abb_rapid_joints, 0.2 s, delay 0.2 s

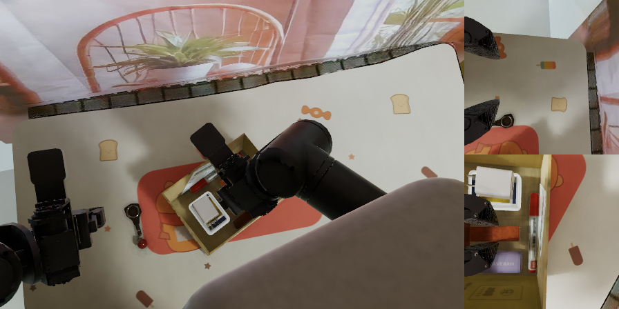R joints -20 -5 45 -78 -55 70 -42, 324 9 39, 17 6 -98, 48 -88 3, 22. L joints 6 57 -23 -119 94 45 64, 316 311 157, 34 17 -93, 0 -98 -18, 60. Camera 148 48 1028, 25 -5 -97, -19 -98 0
T_ROB_R: MoveAbsJ [-20.3,-4.8,45.2,-78.4,-55.1,69.9,-42.1], vmax, fine, tool0;
T_ROB_R: g_MoveTo 22.5;
T_ROB_L: MoveAbsJ [5.6,56.9,-23.3,-119.2,94.5,44.6,64.1], vmax, fine, tool0;
T_ROB_L: g_MoveTo 59.9;

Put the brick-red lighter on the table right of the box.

T_ROB_R: MoveAbsJ [-19.7,-8.1,46.0,-84.6,-62.7,69.9,-47.7], vmax, fine, tool0;
T_ROB_R: g_MoveTo 16.1;
T_ROB_L: g_MoveTo 60.1;
